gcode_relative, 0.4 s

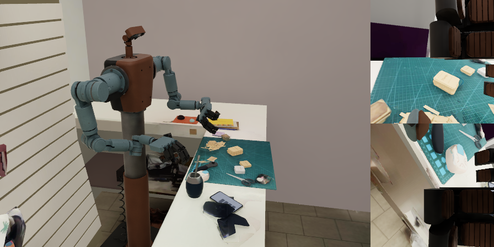R 376 -213 88, 31 19 -93, -66 75 -6, 83, tips -75 -62 116, -96 -156 118, -74 -170 114, -14 -81 61, 6 -92 53. L 457 199 124, 78 22 -58, 42 -88 24, 94, tips -77 62 115, -96 168 113, -72 182 110, -12 82 61, 8 92 53. Camera 949 -1674 855, -32 88 -34, 94 35 0

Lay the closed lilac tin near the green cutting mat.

T1 G91 G1 X0.0 Y0.0 Z0.0 A0.0 B0.0 C0.0 S85.0
T2 G91 G1 X-5.3 Y93.6 Z-35.4 A-12.2 B24.3 C22.7 S95.7
